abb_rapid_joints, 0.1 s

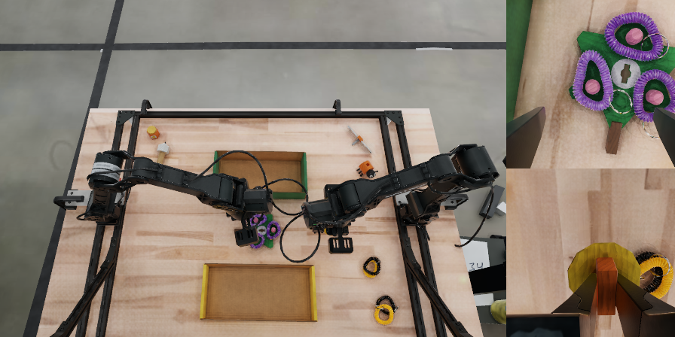R joints 11 92 58 -57 0 10, -47 -209 80, 1 0 -100, 100 0 1, 12. L joints -3 116 82 -41 -2 -14, -20 32 62, 2 -26 -97, -98 -18 3, 79. Camera -301 6 1047, 41 1 -91, 0 -100 -1
T_ROB_R: MoveAbsJ [10.7,91.6,57.9,-57.5,0.1,10.3], vmax, fine, tool0;
T_ROB_R: g_MoveTo 11.8;
T_ROB_L: MoveAbsJ [-2.6,116.3,82.2,-41.5,-1.9,-14.0], vmax, fine, tool0;
T_ROB_L: g_MoveTo 78.5;

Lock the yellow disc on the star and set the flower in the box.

T_ROB_R: MoveAbsJ [10.1,94.2,60.8,-57.7,0.0,9.4], vmax, fine, tool0;
T_ROB_R: g_MoveTo 0.0;
T_ROB_L: MoveAbsJ [-3.2,112.7,76.2,-35.2,-2.4,-13.3], vmax, fine, tool0;
T_ROB_L: g_MoveTo 79.9;
